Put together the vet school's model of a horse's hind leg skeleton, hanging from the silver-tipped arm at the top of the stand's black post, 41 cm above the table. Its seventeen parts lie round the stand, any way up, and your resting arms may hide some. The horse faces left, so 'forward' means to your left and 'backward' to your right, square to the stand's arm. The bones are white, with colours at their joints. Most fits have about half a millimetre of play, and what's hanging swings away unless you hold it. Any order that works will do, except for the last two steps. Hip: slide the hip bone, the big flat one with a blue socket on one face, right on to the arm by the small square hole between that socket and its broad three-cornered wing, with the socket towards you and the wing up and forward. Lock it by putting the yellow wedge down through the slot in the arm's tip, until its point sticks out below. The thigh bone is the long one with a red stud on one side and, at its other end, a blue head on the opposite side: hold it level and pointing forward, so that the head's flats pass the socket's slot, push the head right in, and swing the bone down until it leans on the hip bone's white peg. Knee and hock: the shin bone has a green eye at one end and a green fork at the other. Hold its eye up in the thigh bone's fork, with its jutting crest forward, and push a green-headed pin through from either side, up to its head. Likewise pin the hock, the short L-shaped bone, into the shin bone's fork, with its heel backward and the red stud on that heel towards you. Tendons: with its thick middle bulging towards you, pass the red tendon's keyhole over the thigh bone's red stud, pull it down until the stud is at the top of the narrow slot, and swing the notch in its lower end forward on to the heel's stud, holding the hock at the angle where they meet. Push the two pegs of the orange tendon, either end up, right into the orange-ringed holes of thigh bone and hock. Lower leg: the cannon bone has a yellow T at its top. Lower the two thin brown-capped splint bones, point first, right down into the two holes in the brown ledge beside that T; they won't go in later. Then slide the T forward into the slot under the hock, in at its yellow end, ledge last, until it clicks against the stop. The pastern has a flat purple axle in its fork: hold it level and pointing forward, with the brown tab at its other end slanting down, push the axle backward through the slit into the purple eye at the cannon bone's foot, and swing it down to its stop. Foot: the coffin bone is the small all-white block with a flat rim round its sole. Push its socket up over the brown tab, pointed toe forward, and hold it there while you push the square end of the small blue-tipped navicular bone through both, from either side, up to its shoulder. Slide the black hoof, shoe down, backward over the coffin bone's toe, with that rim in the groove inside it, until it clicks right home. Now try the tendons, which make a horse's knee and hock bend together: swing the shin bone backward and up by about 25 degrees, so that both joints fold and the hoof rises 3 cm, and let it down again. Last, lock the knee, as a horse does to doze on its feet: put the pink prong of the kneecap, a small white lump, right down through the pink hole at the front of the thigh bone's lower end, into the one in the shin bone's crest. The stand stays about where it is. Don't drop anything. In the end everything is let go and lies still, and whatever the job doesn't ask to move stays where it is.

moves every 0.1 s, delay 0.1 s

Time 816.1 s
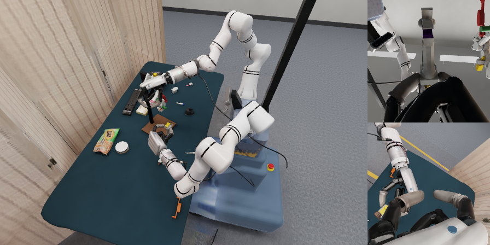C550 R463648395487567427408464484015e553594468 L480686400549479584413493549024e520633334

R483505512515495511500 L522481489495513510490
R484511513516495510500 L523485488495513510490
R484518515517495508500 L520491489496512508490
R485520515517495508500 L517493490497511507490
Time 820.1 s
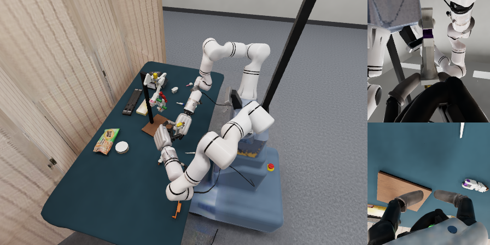C550 R492735427467593515482510402017e531627471 L492678394571496570430485570024e521627334

R533517485499494498500
R522511491499497498500
R520508488498498498500
R524509482496497498500
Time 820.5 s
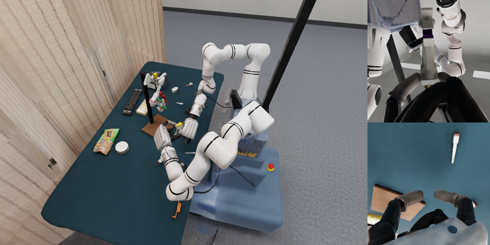C550 R502740423468594512488509401017e531631469 L492678394571496570430485570024e521627334

R532512479496496497500
R520508487497498498500
R517506487497498498500
R518505485496498499500
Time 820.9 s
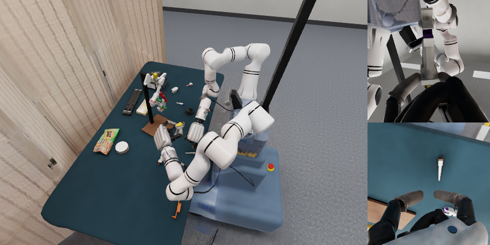C550 R511743416470595506493504400017e531636466 L492678394571496570430485570024e521627334

R520505484496498498500
R512504491
R503508497
R499512500e498513505
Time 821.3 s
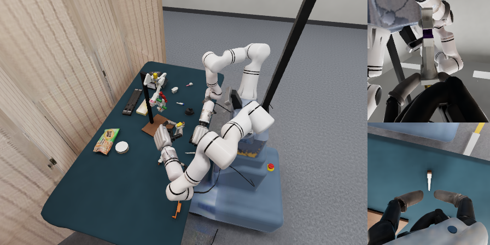C550 R517745411472596502495500400017e531640465 L492678394571496570430485570024e521627334

R500513501e498513506
R501508500
R501506500
R500506500
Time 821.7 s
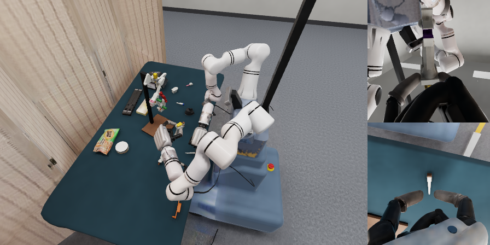C550 R516749412472596502495500400017e531644466 L492678394571496570430485570024e521627334

R500508500
R500508500
R501508501
R501507501
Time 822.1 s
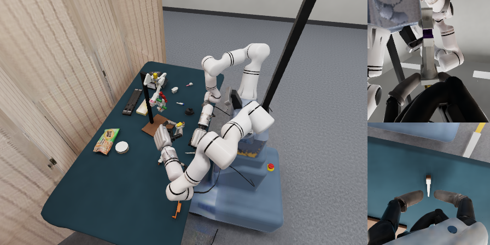C550 R516751411471596502495500400017e531646466 L492678394571496570430485570024e521627334

R501504501
R501502501
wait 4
R500507500
R498513500
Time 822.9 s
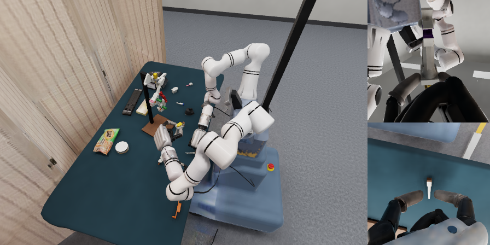C550 R516753411472596502495500400017e531648467 L492678394571496570430485570024e521627334

R498516501
R498516501
R498516500
R497516501e500516510
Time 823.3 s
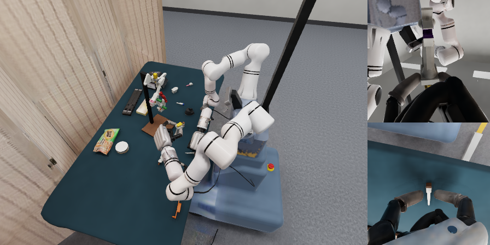C550 R514758411472596502495500400017e532653467 L492678394571496570430485570024e521627334

R499509501500500500494e499510509
R500503500500500500494
hold
hold
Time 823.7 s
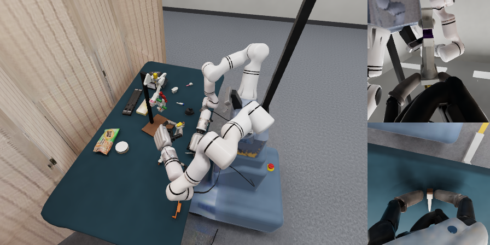C550 R514762412472596502495500400017e532657469 L492678394571496570430485570024e521627334

hold
hold
R501501500
R501502500
R500502500500500500485
R499501501500500500485
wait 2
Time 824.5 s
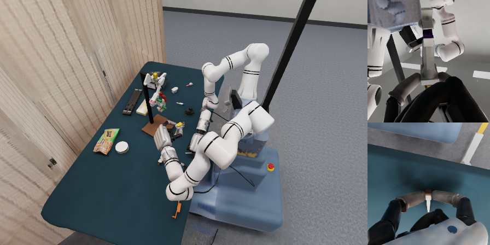C550 R514763411471596501496500400009e532657469 L492678394571496570430485570024e521627334

hold
R499494501
R500488501
R498471499
R497457498e492461507
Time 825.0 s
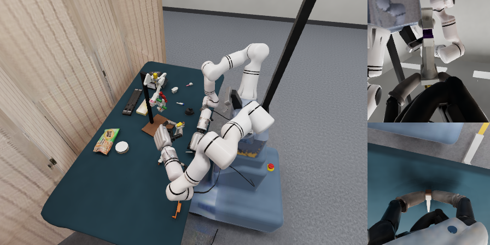C550 R515760412472596502496501400009e531654470 L492678394571496570430485570024e521627334

R495469497e494473508
R497488498
hold
hold
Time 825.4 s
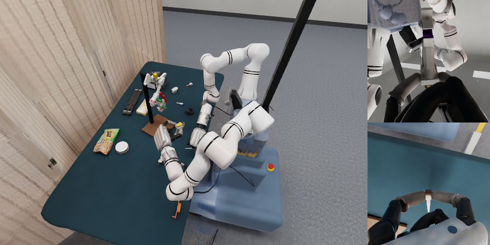C550 R514751412472596502495500400009e529645472 L492678394571496570430485570024e521627334

R499499499
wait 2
R502488505498503496497
R506477512496506492497
R507465517494509489497
R509460519494510487497
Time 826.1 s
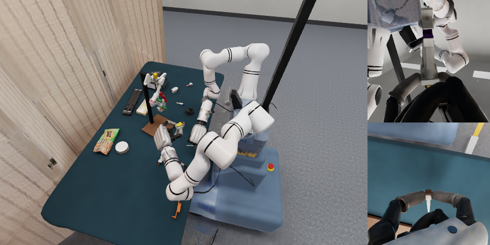C550 R515746414477597500491498400009e529641474 L492678394571496570430485570024e521627334

R507457518493510487497
R507456518493509487497
R505456517493509487497
R504455515493508487497
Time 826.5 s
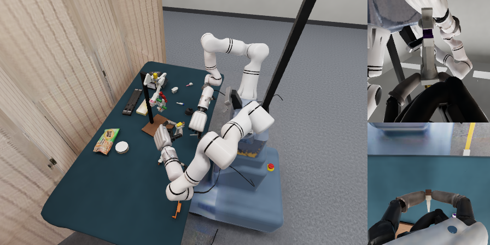C550 R520727422500600491474492404009e530625487 L492678394571496570430485570024e521627334

R502455513492508487497
R501454511492508487497
R499454508492507487497
R497454505492506488497e526472528
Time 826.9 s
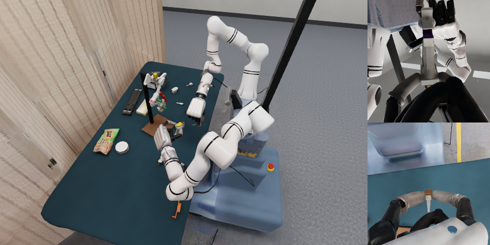C550 R521708426519596478460487409009e537610499 L492678394571496570430485570024e521627334

R494456502492506488497
R492456499492506488497
R490457494492506489497
R488457490492505489497
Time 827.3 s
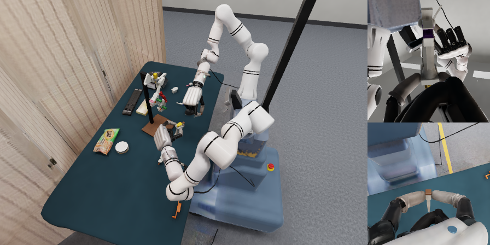C550 R519690426535586463448485416009e546600507 L492678394571496570430485570024e521627334

R485458484491504488497
R483460481491504489497
R482463475490503489497
R479464471490503489497
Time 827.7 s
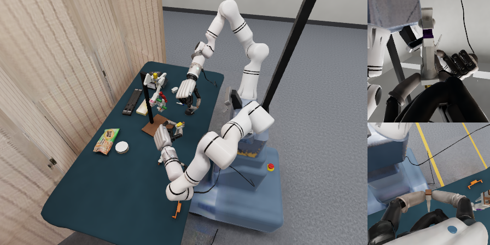C550 R513672418547571448438485423009e549597505 L492678394571496570430485570024e521627334

R478469466490502488497
R477472463490502488497
R482482470492501490497
R489490479494500494497
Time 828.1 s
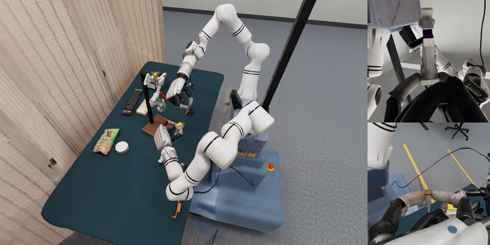C550 R503659405555553436432485429009e545599499 L492678394571496570430485570024e521627334

R492495485496500495497
R494495487497500496497
R497498492
R500505497
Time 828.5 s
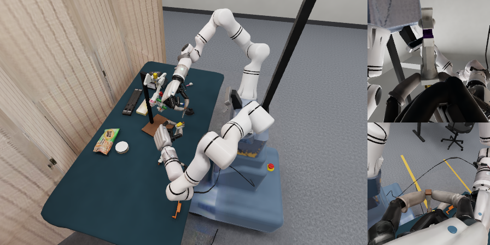C550 R499656399558546433430486430009e542602495 L492678394571496570430485570024e521627334

R500509499
R499510500
R498505501
R499505501
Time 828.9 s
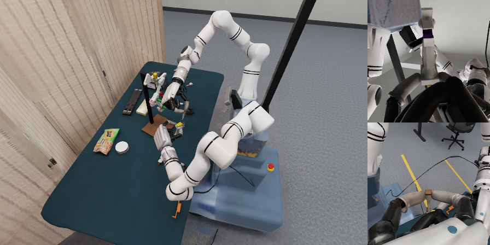C550 R499658399558546433431486429009e540603494 L492678394571496570430485570024e521627334

R499507500
R498509500
R498507500
R499504501
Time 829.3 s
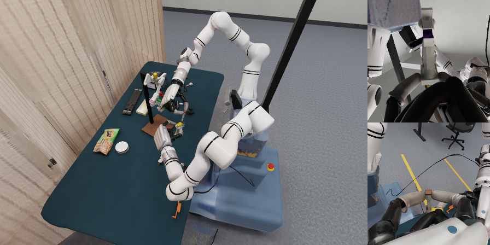C550 R499660399558546433431486429009e539605494 L492678394571496570430485570024e521627334

Re498503505
hold
R500502501
hold
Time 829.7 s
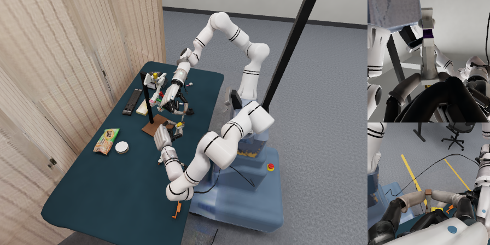C550 R499661399558546433431485429009e539606495 L492678394571496570430485570024e521627334

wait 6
R499503500
R499505500500501501497
R499506500
R499505499499502500497
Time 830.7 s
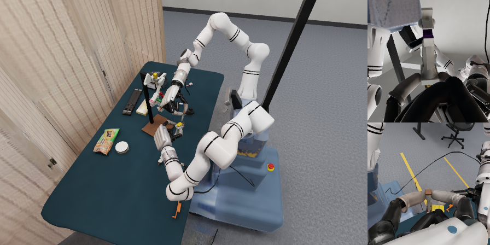C550 R498662399558547433430485430009e538606495 L492678394571496570430485570024e521627334

R498505499
R499504499
R499504500
R498503500
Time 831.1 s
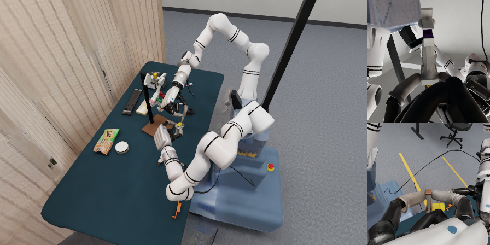C550 R498665399557547432430485431009e537608496 L492678394571496570430485570024e521627334

R498503500
R499503499
R499504499
R499503499
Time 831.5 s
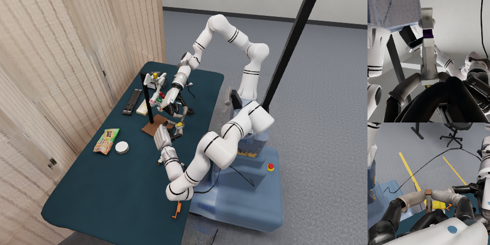C550 R498666399557547432429485431009e537609496 L492678394571496570430485570024e521627334

hold
hold
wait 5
R499504500
R498508500
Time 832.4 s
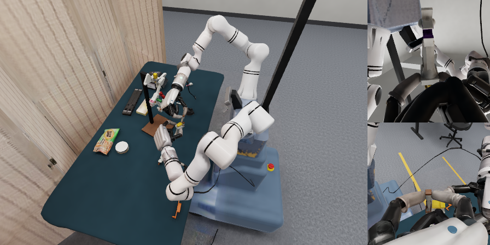C550 R497667399557547432429485431009e536610496 L492678394571496570430485570024e521627334

R498506500
R499505500
R499506500
R499506500
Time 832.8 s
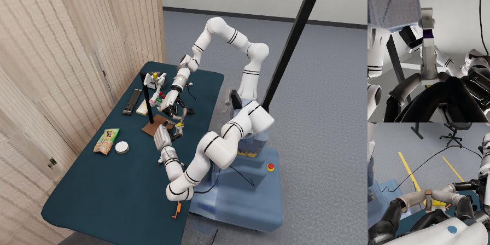C550 R497669399556547432429484431009e535611495 L492678394571496570430485570024e521627334

R499506500
R499507500
R498507500
R499503500
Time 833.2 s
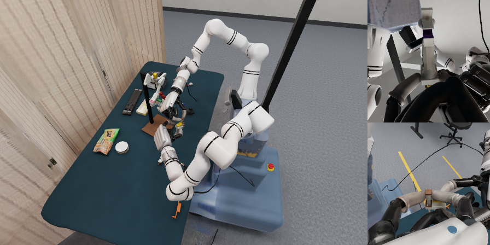C550 R496672399556547432429484431009e534613495 L492678394571497570430485570024e521627334

hold
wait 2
R500501500501500499519
R500501500501500499519
R500501500500500501513
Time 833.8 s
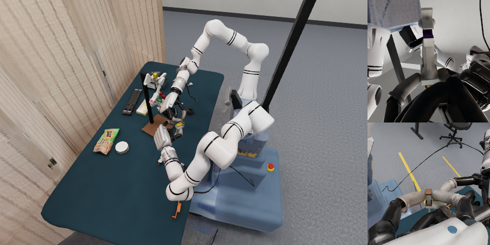C550 R496672399557546432429485431009e534614495 L492678394571496570430484570024e521627334

R501500500500500501505
hold
hold
R496497504
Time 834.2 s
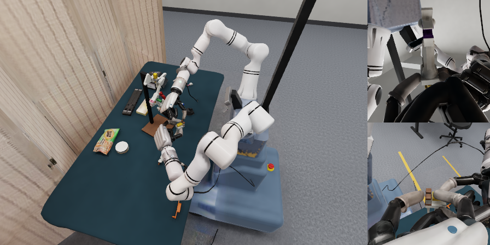C550 R496673399557546432429485431014e534614495 L492678394571496570430485570024e521627334

R493494508
R491493510
R493494509
R494496508
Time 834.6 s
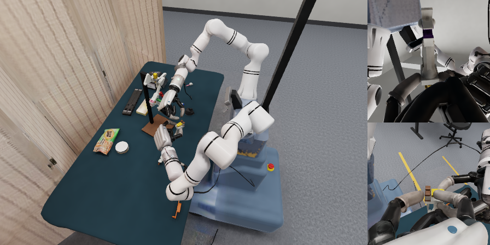C550 R494670401557546432429485431014e534613496 L492678394571496570430485570024e521627334

R495497507
R495498507
R496497507
R496497506
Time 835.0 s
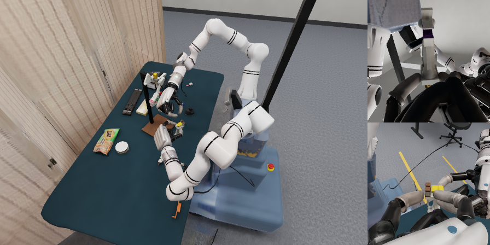C550 R492669404557546432429485431014e535613496 L492678394571496570430485570024e521627334

R495497506
R497499504
R499500502
hold
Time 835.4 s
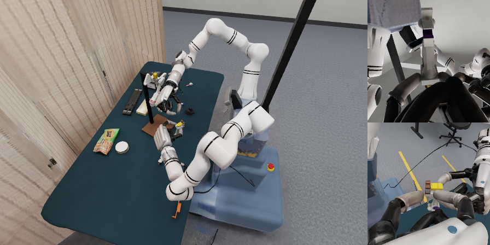C550 R491668405556546432429485431014e535612497 L492678394571496570430485570024e521627334

hold
R508496515498500499505
R516491528495501499505
R521485540492504500505
R524481544490505499505
